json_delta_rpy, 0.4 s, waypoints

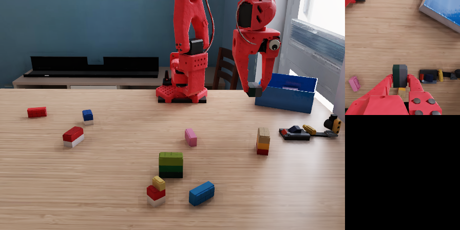R 135 120 78, 1 1 -100, -3 100 1, 19. Camera 652 -14 245, -92 -1 -40, -1 100 0

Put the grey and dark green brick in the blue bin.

{"arm": {"position": {"x": -84.4, "y": 58.3, "z": -1.8}, "rotation": {"roll": 0.2, "pitch": -0.7, "yaw": 41.0}, "grip": 0.12}}
